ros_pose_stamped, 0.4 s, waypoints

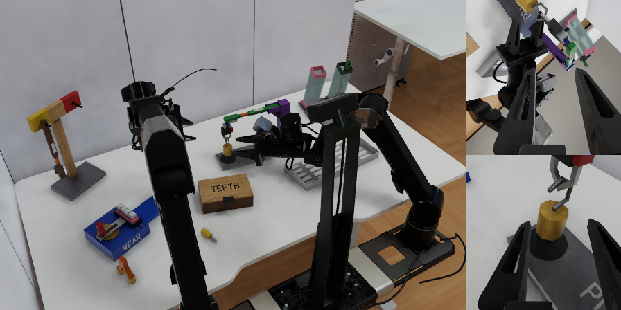R 421 -2 65, 71 68 -18, 71 -69 15, 48. L 401 149 190, 30 -75 -60, 73 -23 65, 35. Camera -504 504 922, 68 -36 -65, -48 -88 -1
right_pose: {position: {x: 0.4213, y: -0.0020, z: 0.0646}, orientation: {x: -0.688, y: -0.342, z: -0.611, w: 0.192}}
right_gripper: {position: 0.0483}
left_pose: {position: {x: 0.4007, y: 0.1486, z: 0.1899}, orientation: {x: 0.782, y: 0.432, z: -0.056, w: 0.446}}
left_gripper: {position: 0.0353}

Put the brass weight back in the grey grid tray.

right_pose: {position: {x: 0.4126, y: -0.0113, z: 0.0667}, orientation: {x: -0.687, y: -0.345, z: -0.610, w: 0.191}}
right_gripper: {position: 0.0489}
left_pose: {position: {x: 0.4006, y: 0.1483, z: 0.1898}, orientation: {x: 0.782, y: 0.432, z: -0.056, w: 0.446}}
left_gripper: {position: 0.0365}
